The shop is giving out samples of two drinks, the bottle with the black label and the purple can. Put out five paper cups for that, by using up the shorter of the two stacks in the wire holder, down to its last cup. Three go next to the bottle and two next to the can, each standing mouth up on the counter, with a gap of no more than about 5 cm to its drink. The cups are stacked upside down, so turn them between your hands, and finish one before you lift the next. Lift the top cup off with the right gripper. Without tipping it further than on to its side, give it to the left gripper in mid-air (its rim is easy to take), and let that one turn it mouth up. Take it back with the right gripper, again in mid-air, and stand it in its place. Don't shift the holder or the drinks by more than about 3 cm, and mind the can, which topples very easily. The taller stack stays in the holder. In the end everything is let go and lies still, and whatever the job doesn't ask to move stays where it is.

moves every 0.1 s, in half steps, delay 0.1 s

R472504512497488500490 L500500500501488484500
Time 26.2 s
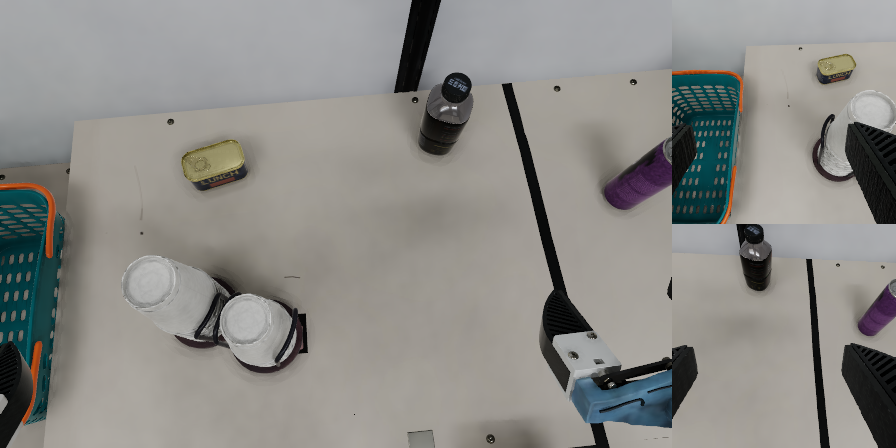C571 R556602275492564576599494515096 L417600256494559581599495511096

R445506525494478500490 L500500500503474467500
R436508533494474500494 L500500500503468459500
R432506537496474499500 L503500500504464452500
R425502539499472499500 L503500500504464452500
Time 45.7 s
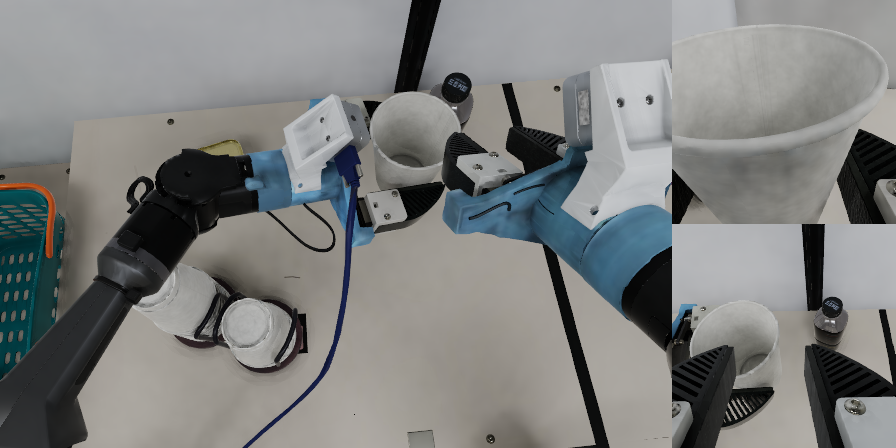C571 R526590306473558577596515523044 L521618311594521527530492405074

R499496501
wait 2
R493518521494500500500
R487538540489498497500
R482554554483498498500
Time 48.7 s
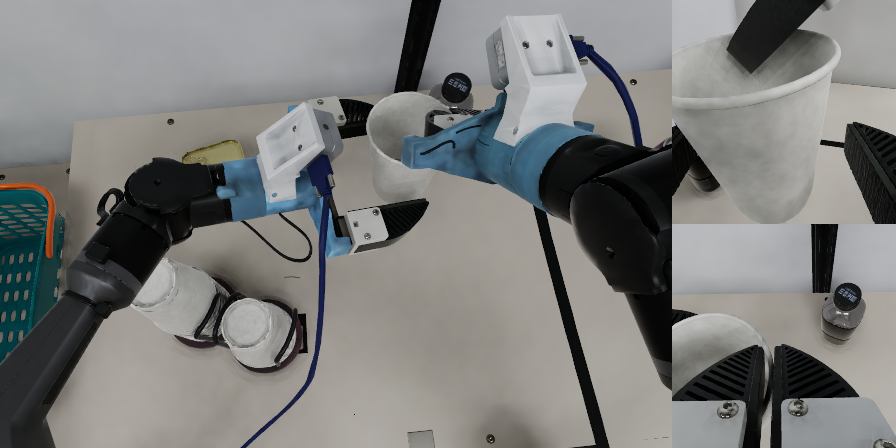C571 R521605319473570566596516523006 L513615307594520527529492405094

L418482488
R500518508500510500494 L420484506499492501500
R499538518500520500494 L420486520500486503500
R498548523501524499494 L424490530499484504500
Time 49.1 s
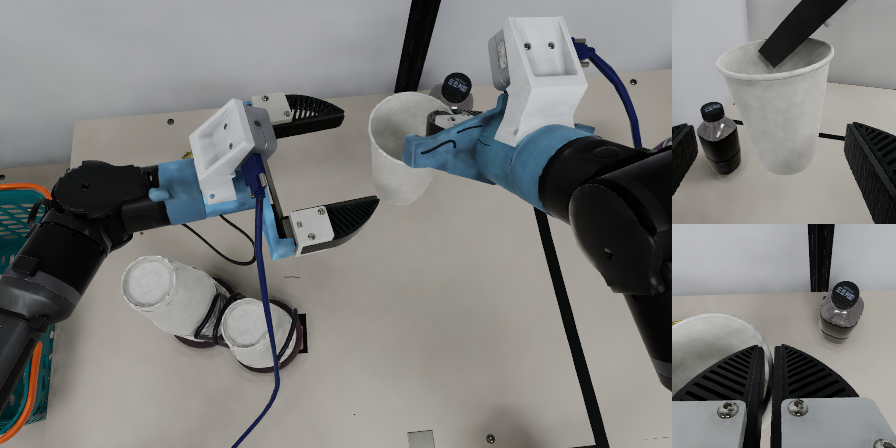C571 R522606320475570567597516519006 L500611307593519531532492406094

R494554527501526499494 L426492540497480503500
R494560530501528499494 L428492547496478502500
R494560530500526497494 L430490550497476503500
R495562531500528497494 L429486557497474503500
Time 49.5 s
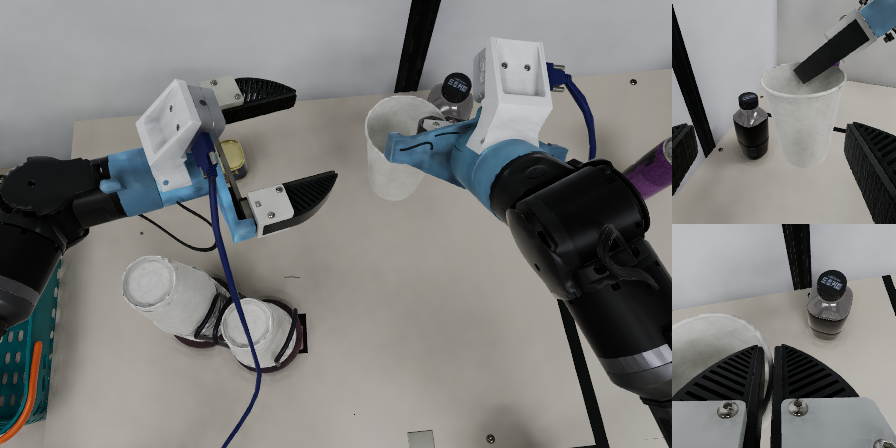C571 R523614323486570570599516504006 L489609313590520540542492410094

R494564533500528497494 L425482561499472504500
R494560530501526499494 L426482560500472503500
R492568531501528499494 L447490544500480503500
R492570531501530499494 L470498529499488501500
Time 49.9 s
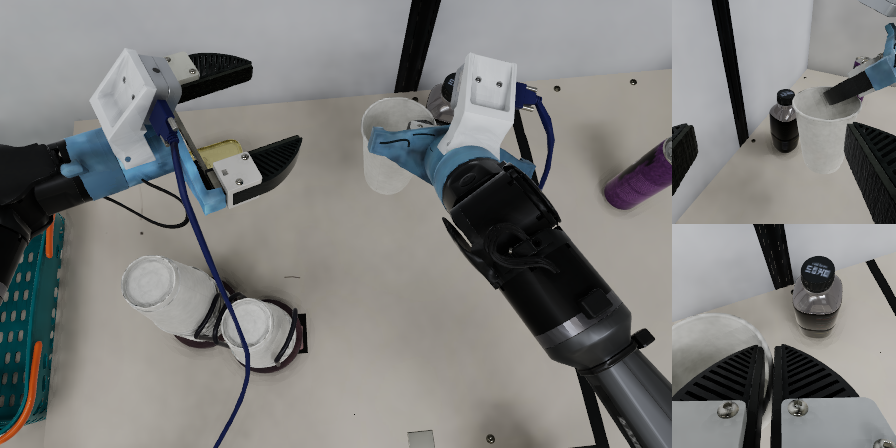C571 R523624328498570571598515487006 L479606320584521550553492415094

R494564527500526497494 L485502516499494501500
R495558523500520497494 L489504512
R496548516500514497494 L489506512
R496542513500512497494 L489506512
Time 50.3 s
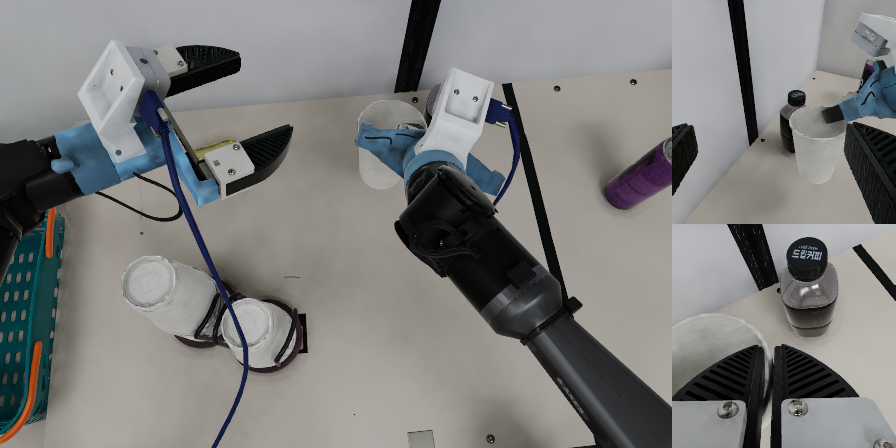C571 R524634332509570571595515473006 L477605322583521552555492417094

R495536511500508497494 L489506512
R495530509500506494495 L489506512
R496526507500504494494 L492506512
R496524507498504496494 L495506509
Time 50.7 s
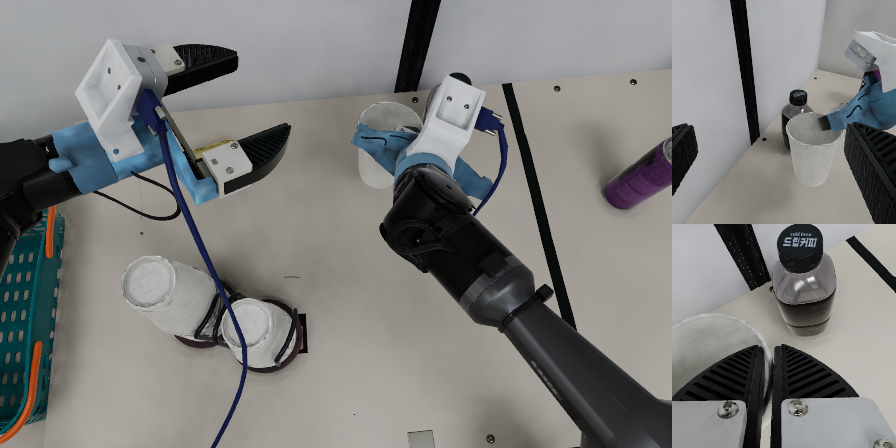C571 R524638334513570571593516468006 L477605322582521553555492417094

R497526506 L497506506
R497526506498504496494 L499504504
R496520504 L500504503
R497514503 L500504503
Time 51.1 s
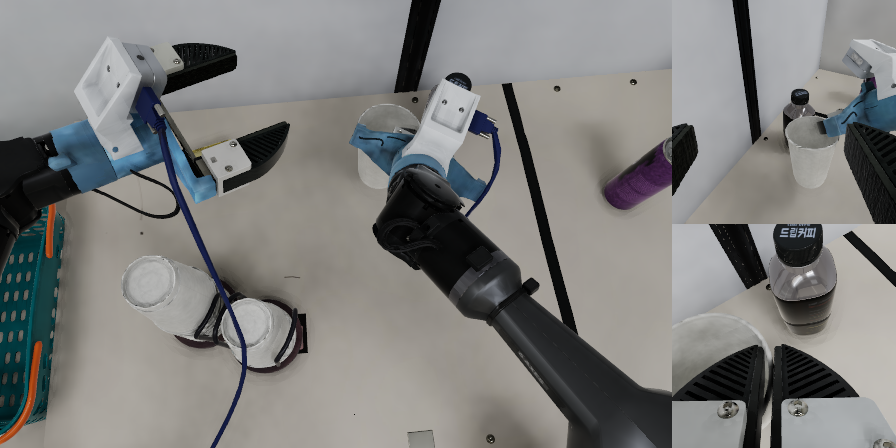C571 R524641335515570570592516465006 L476605323582521553556492417094

R496510502
R497508500
R497508500
R497508500
R497508500
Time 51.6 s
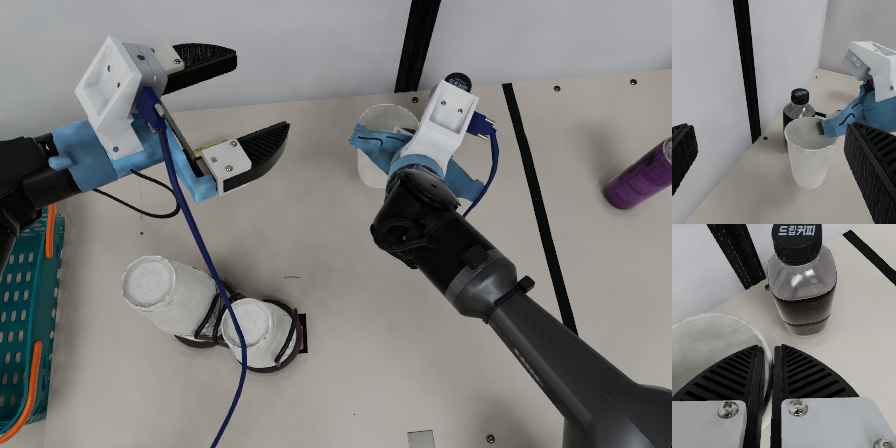C571 R524642335515570570592516464006 L476606323582521553556492417094

R497508500
R497508500
R499504499
hold
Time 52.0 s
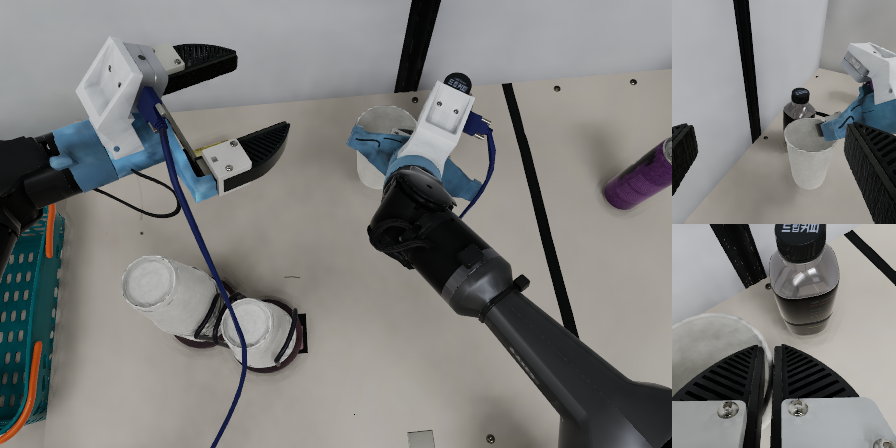C571 R523643335516570570593514465006 L476606323582522553556492417094

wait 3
R510528510
R520554522
R523566528
R523562528501502501495
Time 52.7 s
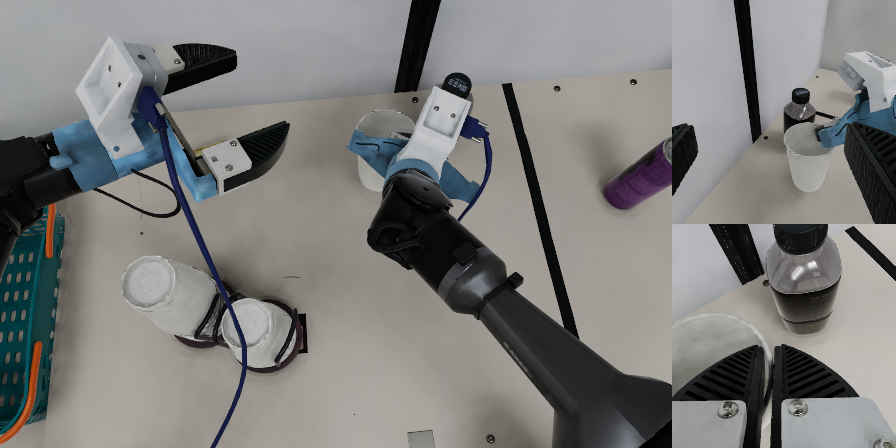C571 R524648336516570570593513465006 L476606323582522553556492417094

R519550526
R513532521
R510520515
R507508510501502501523
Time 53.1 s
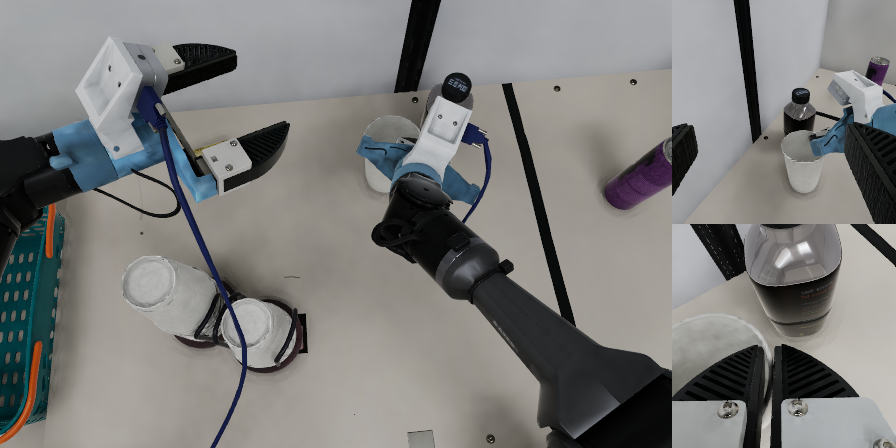C571 R527656339517569570593513465006 L476606323582522553556492417094

R506504506499502501523
R504504504499502501517
R504502504
R504500504
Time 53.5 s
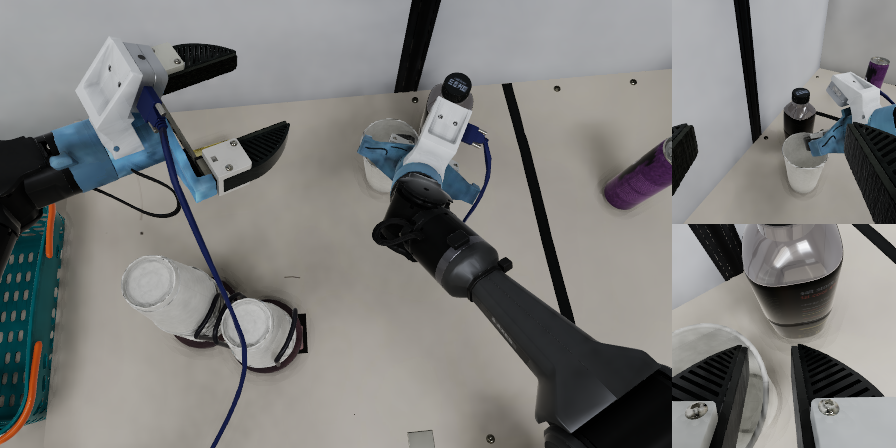C571 R527657340517569570593513465027 L476606323582522553556492417094

R504498504
R504498504
R503470497 L500500500474492484500
R501440490 L500500500450486466500
R500414483 L500500500430480452500
R501426487 L500498500448486464500
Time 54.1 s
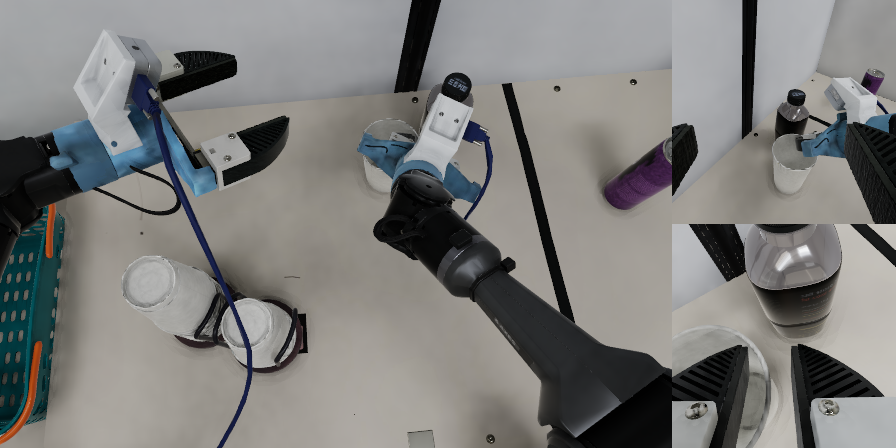C571 R527654339517570569592513464027 L476606323581522554558473423094

R495426482 L500500500447484463500
R494424478 L500500500440482459500
R492410473500498500500 L500498500427480449500
R494428480 L500498497447486463500
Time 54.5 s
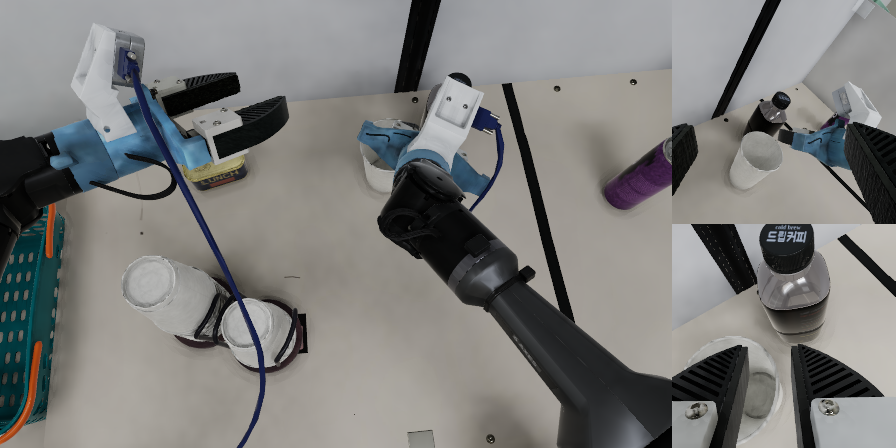C571 R527642337517570570592513464027 L477605323581522555555438444094

R482438469497488500540 L500500497441484460500
R468444458494478497540 L501500499431482454500
R464448454494476497540 L500498497428480451500
R453458447493468496527 L500498497412476441500
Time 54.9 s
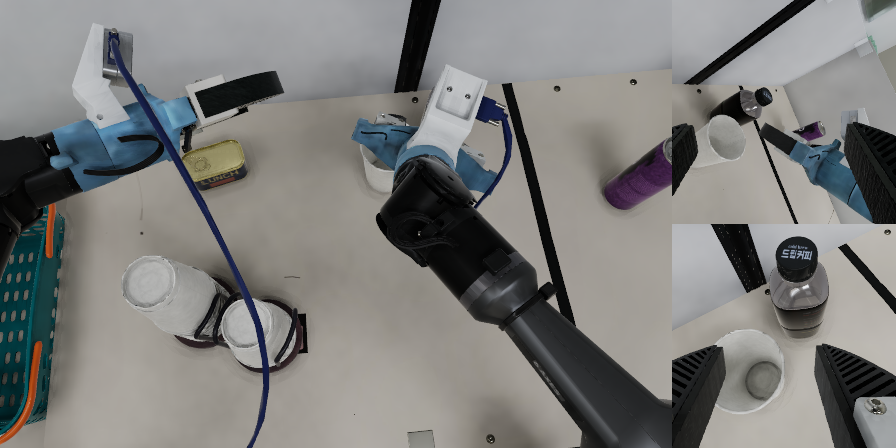C571 R524633332514571569595511470064 L477605323580523556541412477094

R445472442491462497515 L500500497401472433500
R438484435490454496505 L500500497386468422500
R436492431490452493500 L500500497382468421500
R436494431490452493500 L500500497381468419500
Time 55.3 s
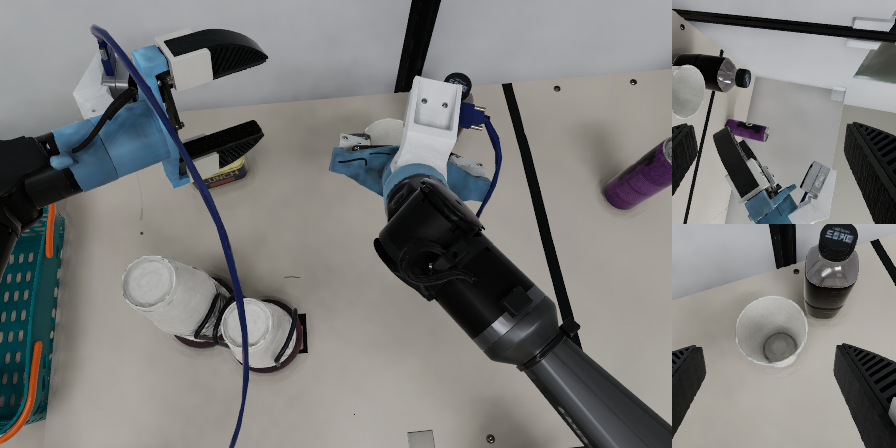C571 R514630323502574567599507489085 L477604323579525556505406535094

R433494431491450495500 L500500497381468419500
R435492429493450496500 L500500497381468419500
R436492428496450496500 L500500497381466419500
R437490427497450497500 L500500497419478445500
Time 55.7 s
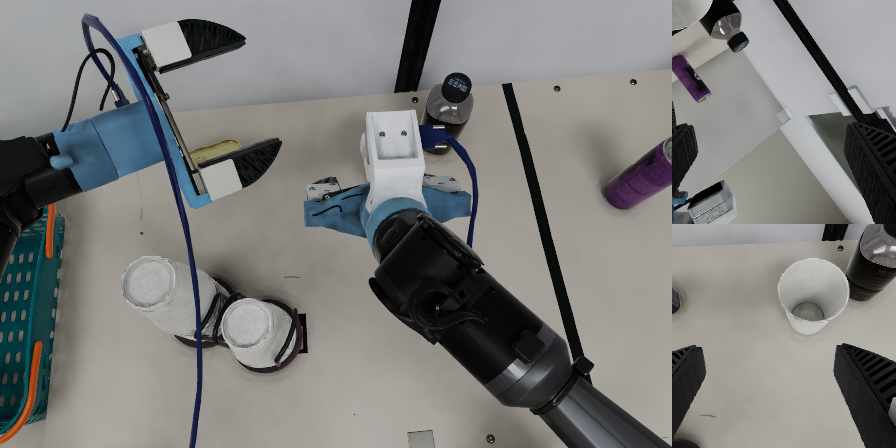C571 R503630311488578561599503515085 L476603324579527555460455580094

R437488427499450499500 L500502497457488470500
R437486427500448500500 L501500496487496490500
R436486425500448500500 L501500496
R437486424501448501500
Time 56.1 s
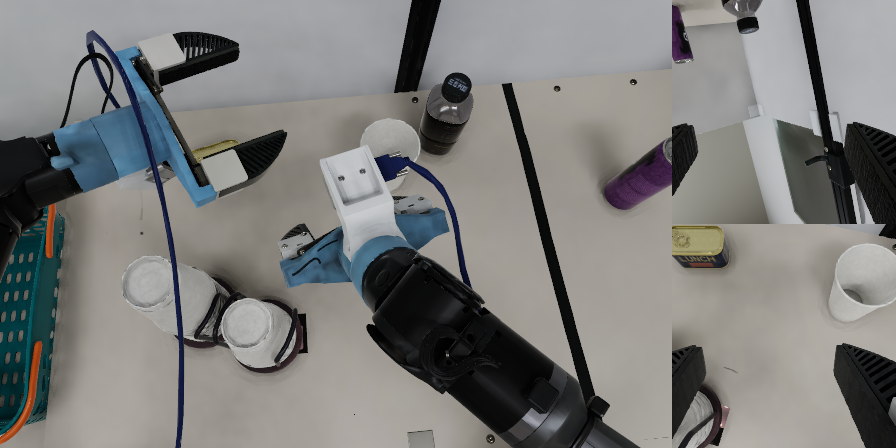C571 R493630299475580554591501541085 L476603325580527554448485584094

R439488422501448501500
R440492421503450503500
R443496421504450504500 L500498497
R447500425504452504500 L500496497
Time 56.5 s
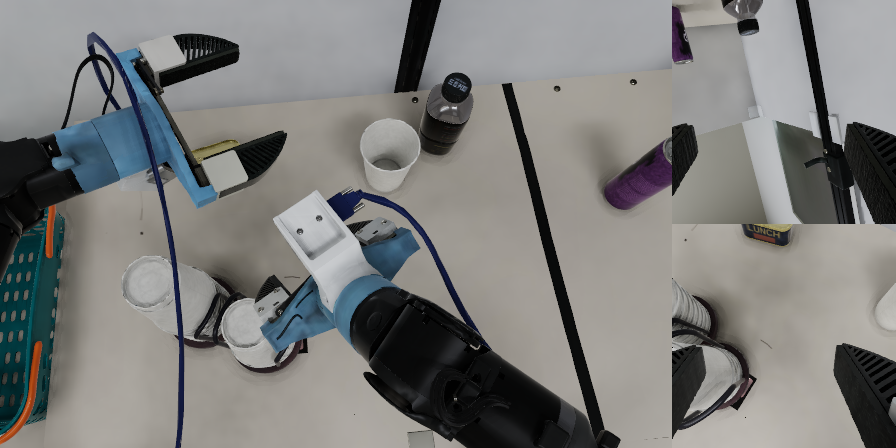C571 R484630286462581545576500565085 L476604325580528554448486584094

R453500433504458507500 L500494497
R459500444504464507500 L500494497
R471494464504478507500 L500494497
R475492471503482506500 L500494497
